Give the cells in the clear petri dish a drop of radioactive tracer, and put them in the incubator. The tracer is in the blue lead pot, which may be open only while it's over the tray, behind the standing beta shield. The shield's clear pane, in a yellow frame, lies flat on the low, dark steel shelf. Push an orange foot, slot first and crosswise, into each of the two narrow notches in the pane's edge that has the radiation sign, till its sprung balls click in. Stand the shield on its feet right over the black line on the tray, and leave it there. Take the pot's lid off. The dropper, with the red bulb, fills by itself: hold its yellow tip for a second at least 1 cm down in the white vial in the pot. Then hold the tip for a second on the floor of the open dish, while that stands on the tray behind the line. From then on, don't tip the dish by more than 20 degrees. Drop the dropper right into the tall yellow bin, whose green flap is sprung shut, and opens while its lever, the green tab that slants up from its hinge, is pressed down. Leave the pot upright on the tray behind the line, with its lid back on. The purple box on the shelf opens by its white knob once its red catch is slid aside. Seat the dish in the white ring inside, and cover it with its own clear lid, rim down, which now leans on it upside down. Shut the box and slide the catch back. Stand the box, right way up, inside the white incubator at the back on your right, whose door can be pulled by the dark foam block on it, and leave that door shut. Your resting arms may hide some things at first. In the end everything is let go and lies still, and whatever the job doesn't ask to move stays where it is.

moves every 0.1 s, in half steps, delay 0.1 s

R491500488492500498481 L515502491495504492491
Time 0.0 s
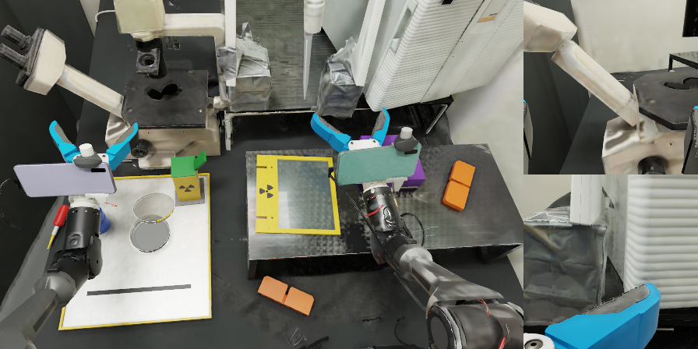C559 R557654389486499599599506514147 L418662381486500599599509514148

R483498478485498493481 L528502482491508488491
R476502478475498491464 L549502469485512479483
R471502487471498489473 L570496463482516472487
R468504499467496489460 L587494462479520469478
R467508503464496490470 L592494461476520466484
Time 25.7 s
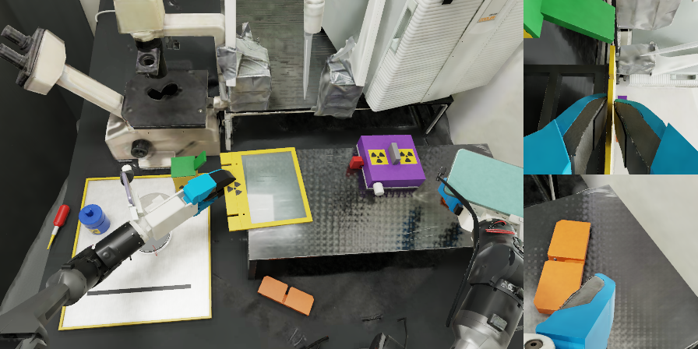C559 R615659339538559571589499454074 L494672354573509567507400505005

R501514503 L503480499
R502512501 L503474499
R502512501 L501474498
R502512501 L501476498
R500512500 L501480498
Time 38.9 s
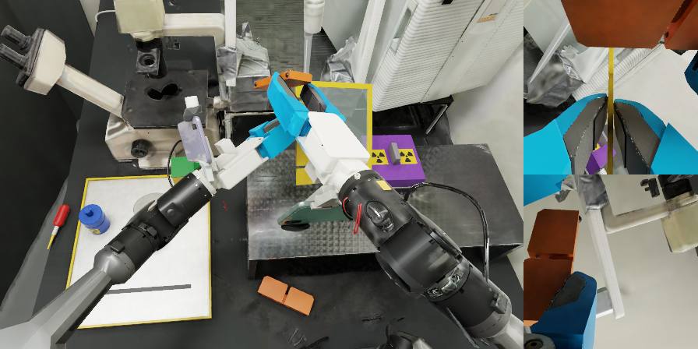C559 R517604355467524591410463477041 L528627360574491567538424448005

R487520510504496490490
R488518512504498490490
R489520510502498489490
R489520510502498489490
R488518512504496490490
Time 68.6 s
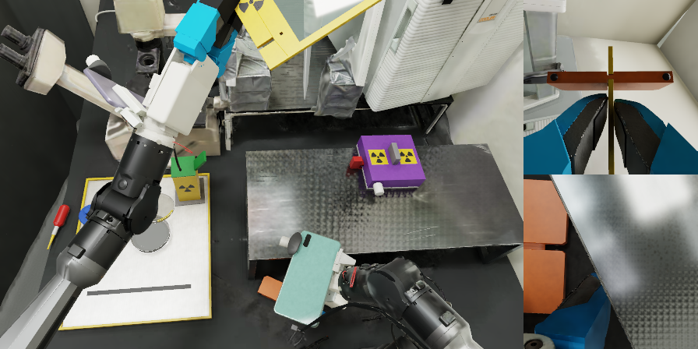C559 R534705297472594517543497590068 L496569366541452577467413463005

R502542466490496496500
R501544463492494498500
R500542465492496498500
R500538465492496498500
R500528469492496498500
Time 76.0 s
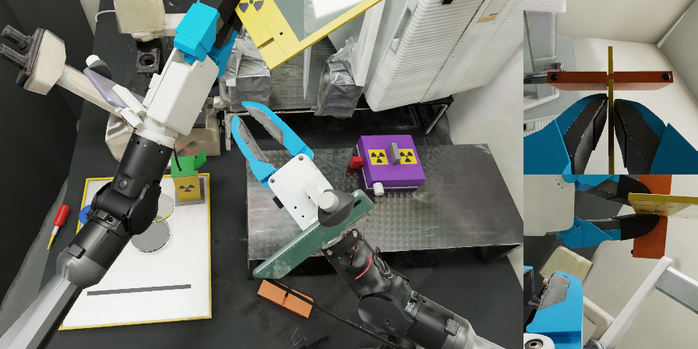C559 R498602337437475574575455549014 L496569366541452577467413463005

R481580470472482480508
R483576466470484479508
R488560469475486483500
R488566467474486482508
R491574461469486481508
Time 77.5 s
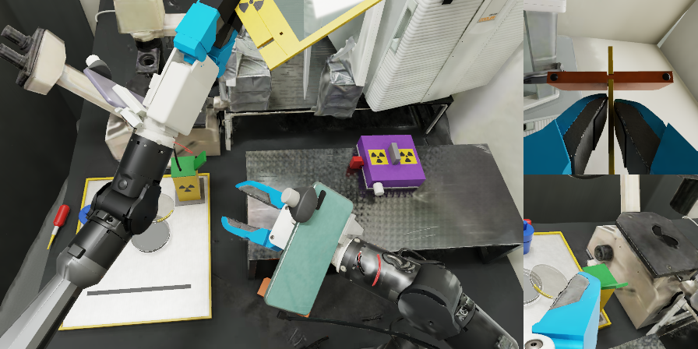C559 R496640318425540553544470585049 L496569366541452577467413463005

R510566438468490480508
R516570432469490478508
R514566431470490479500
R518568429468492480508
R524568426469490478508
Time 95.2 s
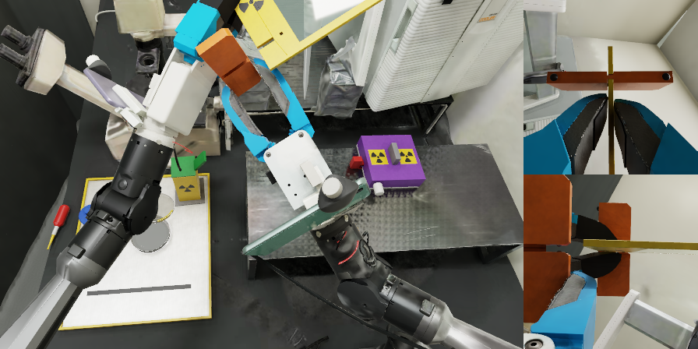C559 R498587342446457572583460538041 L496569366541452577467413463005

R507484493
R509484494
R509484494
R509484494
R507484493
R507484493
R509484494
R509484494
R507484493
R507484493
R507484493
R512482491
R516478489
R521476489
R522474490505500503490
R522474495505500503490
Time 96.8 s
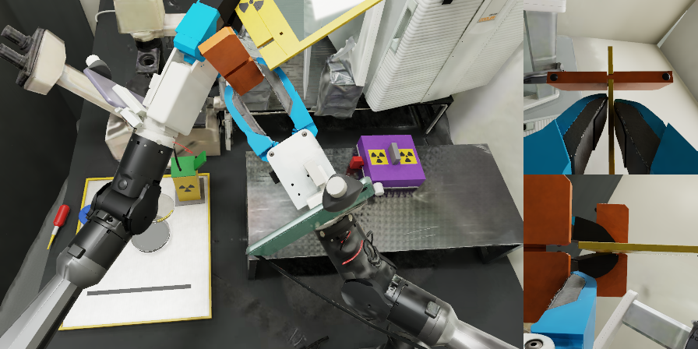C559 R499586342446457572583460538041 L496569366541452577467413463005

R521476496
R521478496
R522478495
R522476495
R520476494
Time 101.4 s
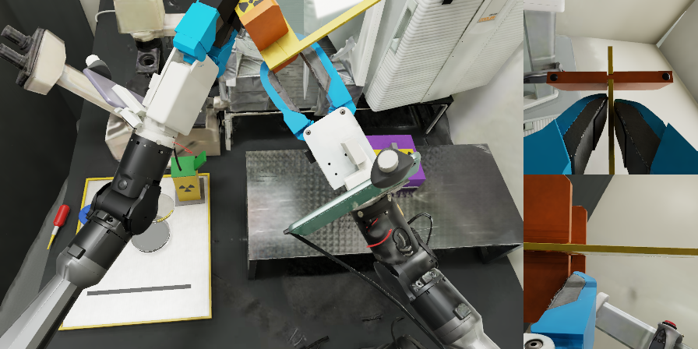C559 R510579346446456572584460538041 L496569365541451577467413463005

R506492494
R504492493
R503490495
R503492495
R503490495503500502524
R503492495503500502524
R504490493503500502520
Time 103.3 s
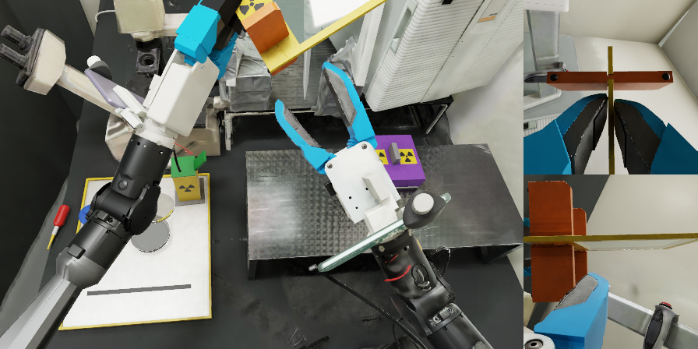C559 R518585337447455572585466540063 L496570366542452577467413464005

R491566525470492510500 L448504454504508509496
R489562526469492512500 L445506459502506508496
R489562526468492511500 L449510464500506507496
R486560527466494510500 L464510475500506504496
R486560527466494510500 L477510481496506502496
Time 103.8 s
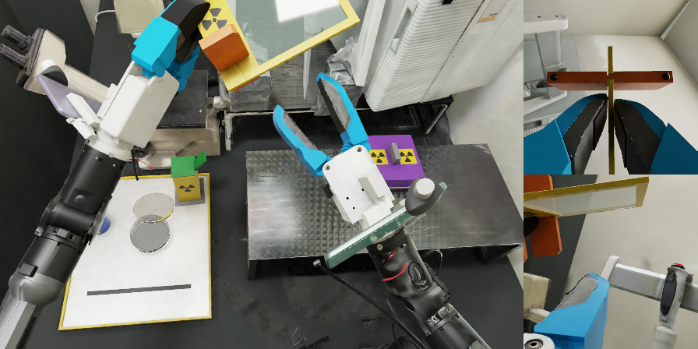C559 R518593340448462577586481548063 L484572360547454576474411462005

R484550523468494511500 L487508490
R485542521470492510500 L491506495
R482536517471492508496 L492504498
R479536515469490509500 L490504501496500495496
R480538514469492509500 L489504503496500495496
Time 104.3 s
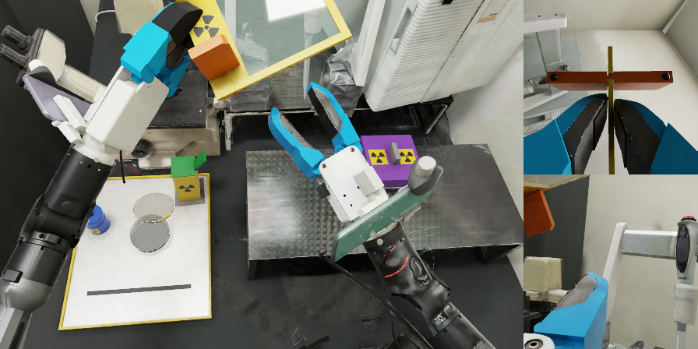C559 R516598342448471580584498554061 L483572357550455574476411462005

R481538512468492511500 L490504505496500495496
R479540511468492511500 L490504505494500494496
R477538507469490509500 L491506506494500494496
R475538506470490507500 L491506506494498494496
R475540503470490507500 L491506506494498494496
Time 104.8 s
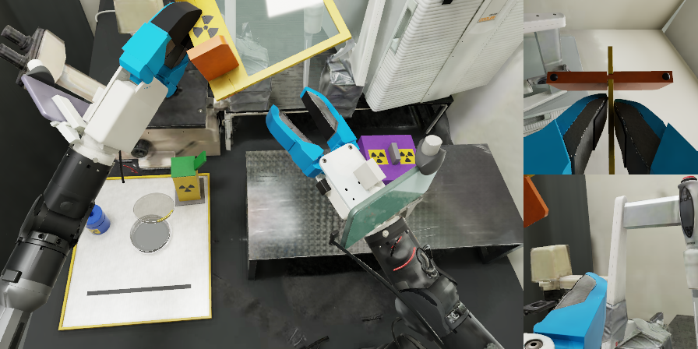C559 R515600343446481582581516557060 L483572357550455574476411462005

R475540503469490509500 L491506506494498494496
R477540502468490511500 L491506506494500494496
R477538502467490512495 L478514501492500498496
R478538501467490512495 L466522498489500503496
R479538499468490511500 L456528492488502504496
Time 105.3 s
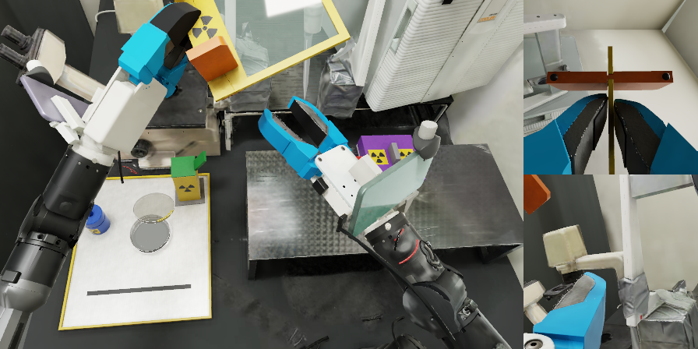C559 R512603342442490581576531558057 L482573357550455574477411462005

R480538497468490511500 L450528490487500506496
R480536497468490513500 L458526493487500502496
R479534496468490513500 L464524497488498500496
R480532495468490513500 L475516503489498495496
R479530492468490513500 L477512511490498494496
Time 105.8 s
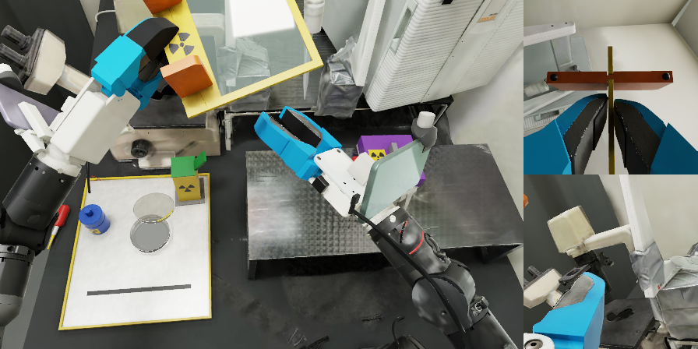C559 R510606341439499579569548554055 L476576353555461574483408464005

R479528489470488514500 L478508517491496492496
R479526489470488514500 L474504519492494490496
R477520488472488515495 L472502523490492489496
R476516485472488515495 L472502523490492489496
R477512484472488518500 L470502522491492488496
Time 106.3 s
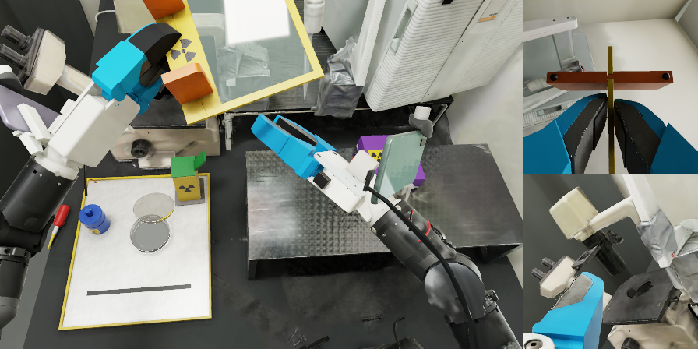C559 R508608339435506576561564548052 L476577352557463573484408465005

R477510484472488518500 L469502523493492489496
R477504484473486521500 L469502523493492489496
R477500484473486521500 L469502523493492489496
R477494481475486522500 L469502523490492489496
R475490480475484522500 L468504525490492489496
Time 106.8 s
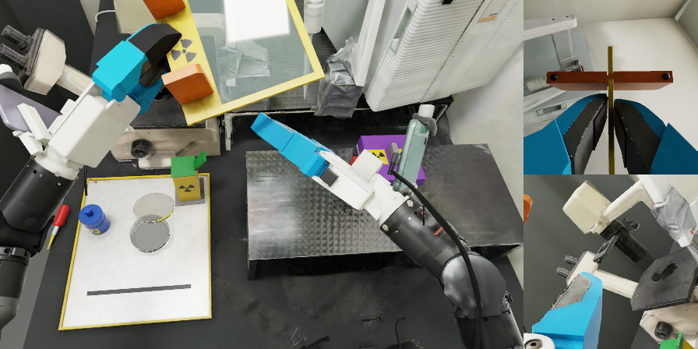C559 R506604336430506571549576542051 L477577351557462573484408465005

R475488483475484522500 L448514524487490494496
R475484483475484525500 L427526523483490501496
R475478483477482526500 L414534534478488505496
R478476486478482524500 L411538542476486504496
R480484490482486517500 L428526540480486497496
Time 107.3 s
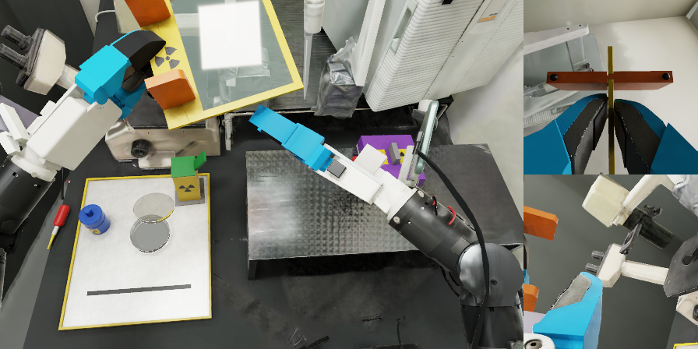C559 R505599333426504567537586536051 L471580351559469575489406469005

R479482492481486519500 L439518545484488492496
R483470497481486523500 L441516553486488492496
R487460499482484526500 L445514551488486493496
R490456501482486526500 L451516550491486492496
R492458502485488524500 L456518545493486493496
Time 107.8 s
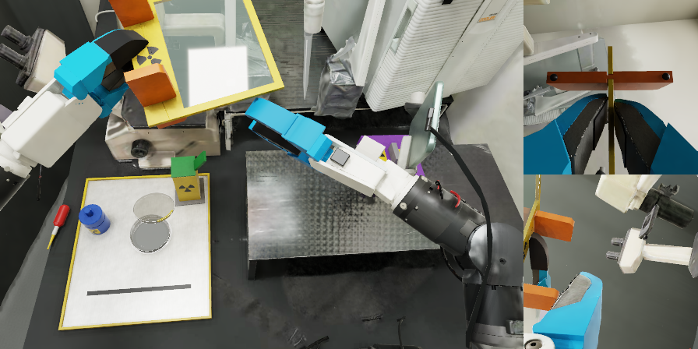C559 R502596332420503560526592530051 L465581352559476577492403475005

R496460507486492522500 L461518544494486494496
R498460511489494521500 L464516539496486495496
R499462509491496518500 L467516538497486498496
R501464510491496518500 L468518537497486498496
R503464511491496518500 L471518536497488498496
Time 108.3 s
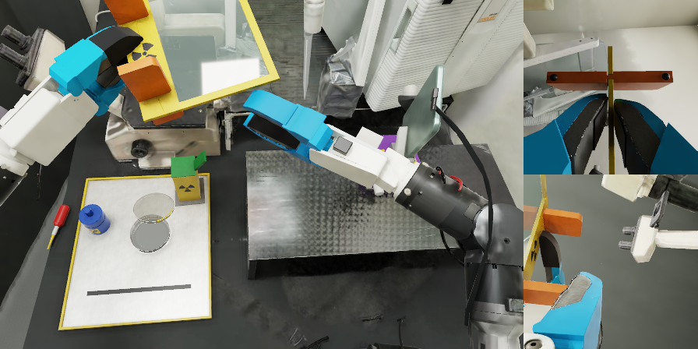C559 R501594333416502555518595524051 L463581354558476578489403477005

R503462511491498518500 L471520536497488501496
R502462513493498519500 L471520536497488501496
R503460514493498519500 L472520534497488501496
R505460515493498519500 L474522535497488501496
R505462515493500519500 L474524535497488501496
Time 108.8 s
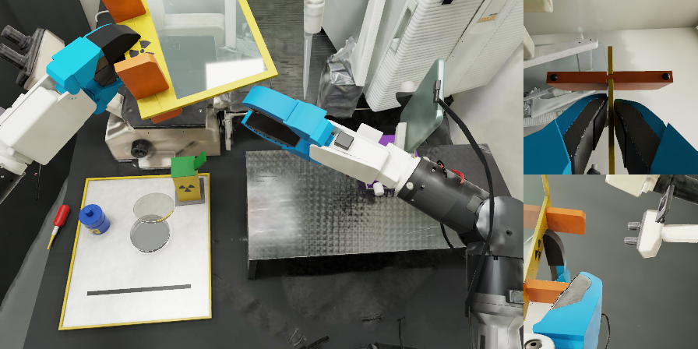C559 R500592333415501552515596522051 L462580354557475578489403478005

R506464513494500517500 L476524535499488502496
R508466514494502517500 L476524535498488503496
R508468514495502516500 L476526535498488503496
R507468516495502516500 L476526535496488502496
R507468516495502516500 L476526535496488502496
R508468514495502516500 L476526535496488502496
R508470514495502516500 L476526535498488503496
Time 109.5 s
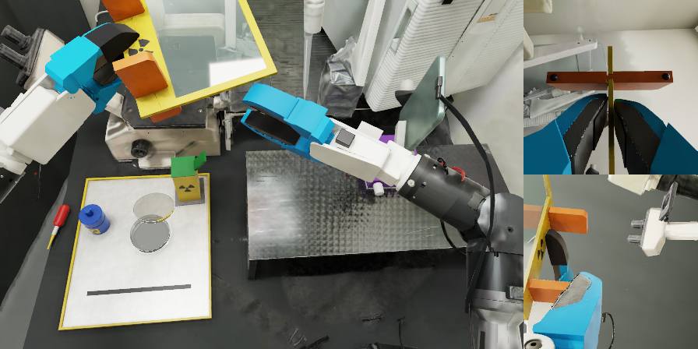C559 R500592333414501552514597521051 L462580354557475578488403478005

R508470514495502516500 L476526535498488503496
R506470513496502514500 L478526531498490503496
R504470512496502514500 L481526531496490502496
R504470512496502514500 L481526531496490502496
R504470512496500514500 L481524531496490502496
R504470512496500514500 L481524531496492502496
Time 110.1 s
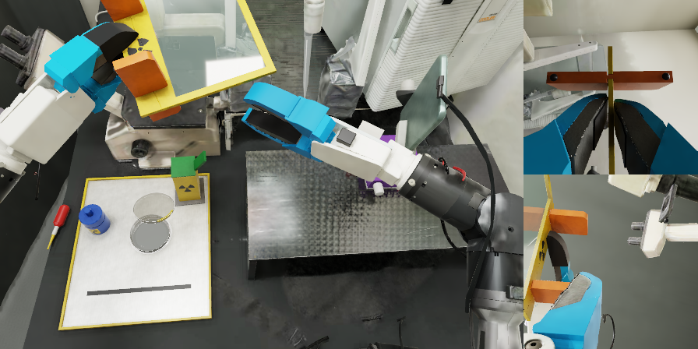C559 R501591333415500552513597521050 L462580354556475579489403477005

R504470512496500514500 L480524528497492501496
R504470509496502514500 L482524529497492501496
R504470509496502514500 L482522526498492503496
R504470509496502514500 L482522526498492503496
R504470509496500514500 L483522525499492502496
R504470509496502514500 L482522526497492501496
R505470508496502514500 L483522527498492503496
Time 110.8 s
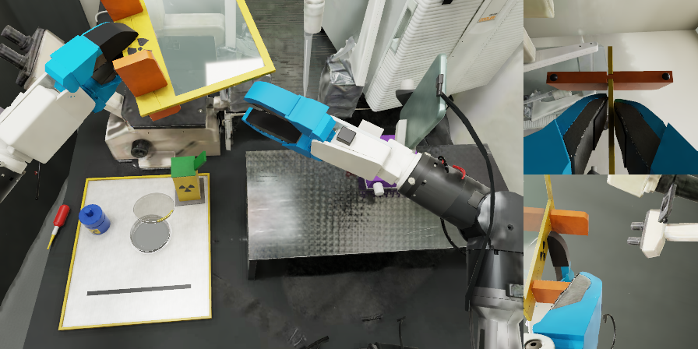C559 R501591334415501552513597521050 L461581355556475579489403477005

R504470509496500514500 L484522526496492502496
R504470509497500512500 L483522525497492501496
R505470508497502512500 L483522525497492501496
R505470508497502512500 L484522526498492503496
R504470509496502514500 L484522526498492503496
R504470509497502512500 L484522526498492503496
R505474496497502512500 L483522525498492503496
R508476484497502512500 L483522525498492503496
R507476485497502512500 L484522526498492503496
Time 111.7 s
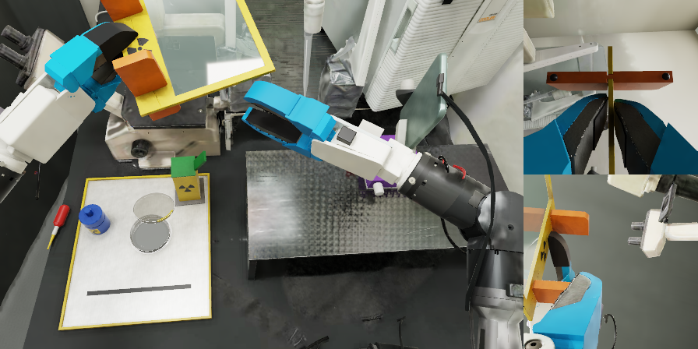C559 R501591333415500553513597521050 L461581355556476579490403477005

R502472485497500512507 L483518525497492498496
R496474483495496509508 L473502525494492487496
R497472486493496507510 L463492529494490482496
R494468487494496506507 L461488530495488481496
R491484488493494503500 L461488530495488481496
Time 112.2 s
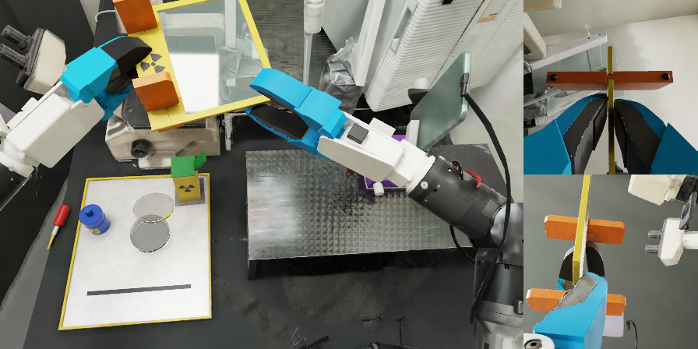C559 R502583331416495555509597522061 L465585354560480577498403476005

R492494490493494503500 L460490531494488482496
R493500493493494503500 L460494531495488485496
R491504495493494503500 L458496533495486485496
R491504495493494503500 L458496533494486487496
R491504495493494503500 L458496533494486487496
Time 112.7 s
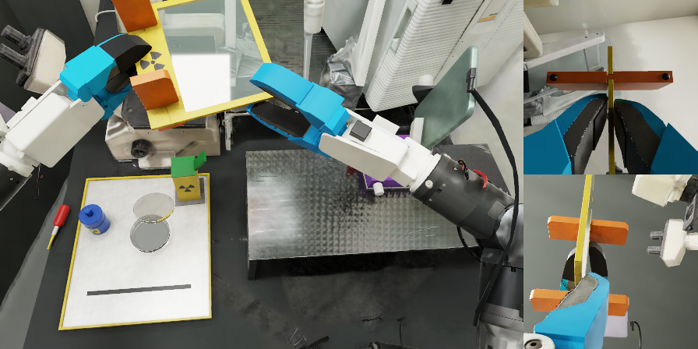C559 R502582330417496555509597522063 L465584354560479577496403476005

R491504495495494504500 L458494533495486485496
R491502495495494504500 L460494531497486486496
R491502495495494504500 L458494533497486486496
R493502496495494504500 L458494533497486486496
R493502496495494504500 L458494533495486485496
R491502495495494504500 L458494533495486485496
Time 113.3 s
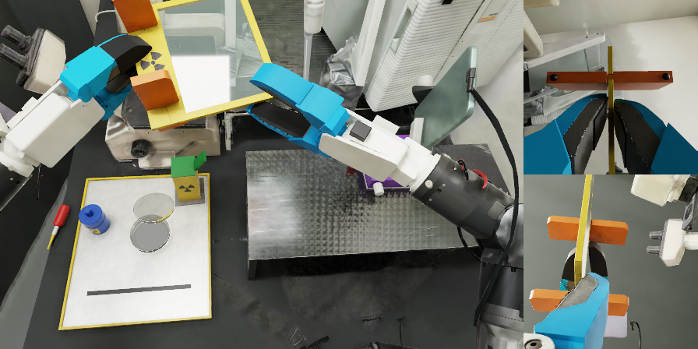C559 R502582330417496555509597521063 L465585354560479577496403476005

R491502495495494504500 L458494533495486485496
R491502495495494504500 L458494533495486485496
R493502496495494504500 L458494533495486485496
R486516501496498507500 L458494533495486485496
R479530504498502511500 L461494530496488488496
R474538512499504513500 L465492523497490489496
R474538519500508512500 L477492514498494492496
R473526525499506509500 L484492507500496493496
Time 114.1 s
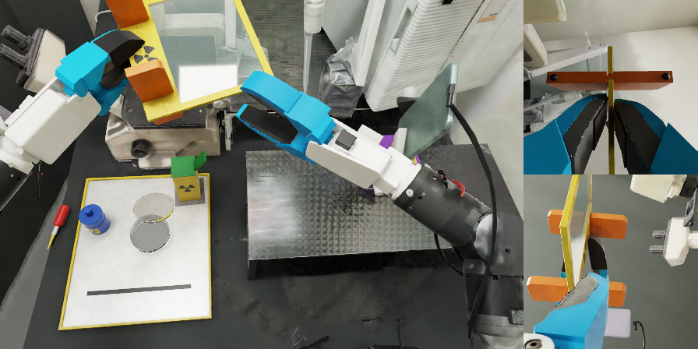C559 R498586331417492556505598521063 L462585357556478580494403478005

R473516525500504504500 L487492506499498494496
R481510516 L487492506499498494496
R480514518 L488490504499498494496
R477516519 L488490504499498494496
R478514517 L488490504499498494496
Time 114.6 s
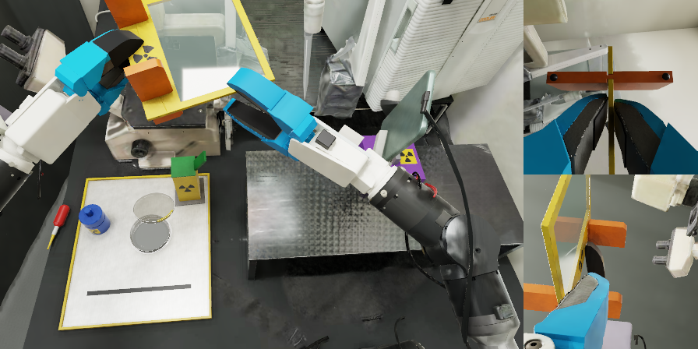C559 R494587334420489558503597523063 L462585357556478580494403478005

R484512511 L488490504499498494496
R490506505 L488490504
R490504501497498501460 L488490504
R491504499497496501460 L488490504
R493506500497496501460 L489490503
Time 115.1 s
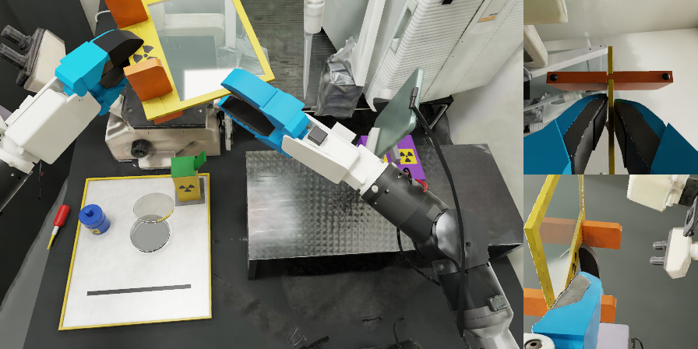C559 R493588336420489559503597522040 L462585357556478580493403478005

R491508499497496501470 L489490503
R489508498497496501483 L492492502
R489510498 L492494502
R491510499 L492496502
R493510500 L493496503
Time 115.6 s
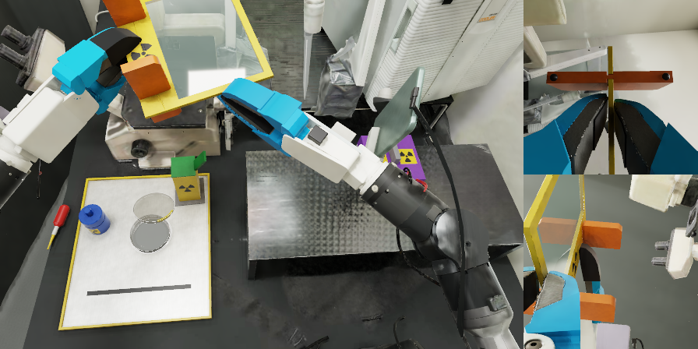C559 R493587336420489558503597523005 L461585357555478580493403478005

R493498500 L494496501
R493484500 L494496501
R493486500 L493496503
R494490499 L494496501
R494494499
R495496497
R495496497 L496502502
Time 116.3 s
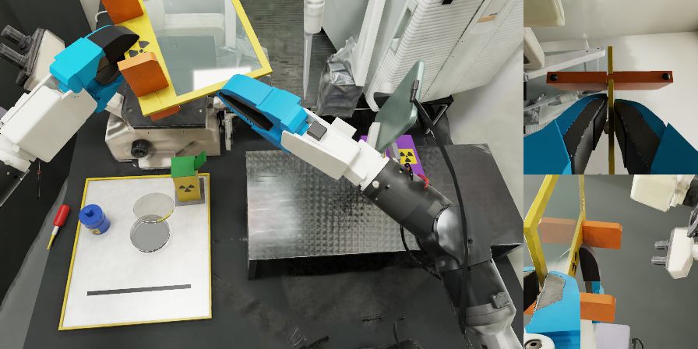C559 R492586336419490558504597523005 L460584358555477581491403478005

R495496497
R495498497
R495496497
R495496497
R495496497
R495496497
R495496497
R495496497
R495496497
R495498497
R495498497
R494498499
R494498499
R495496497
R495496497
R495496497
R495496497496498502536
R495496497496498502536
R494500499496498502526
R494508501498498499507 L502498497
R494510501 L503496495
R494510501 L503496495
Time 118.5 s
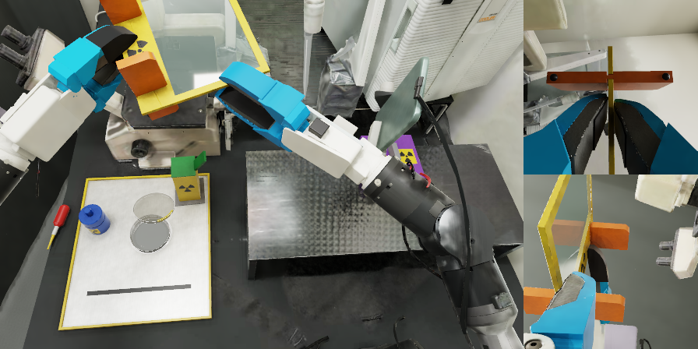C559 R493584336420489558502598522039 L460584358554478581491403479005

R494510499 L503498495
R488508512498494496500 L503496495
R485506524497490493500 L505496496
R486508522496490495500 L502496497
R486510519496490495500 L503496495
R486510515496490495500 L503496495
R488508516497490493500 L503496495
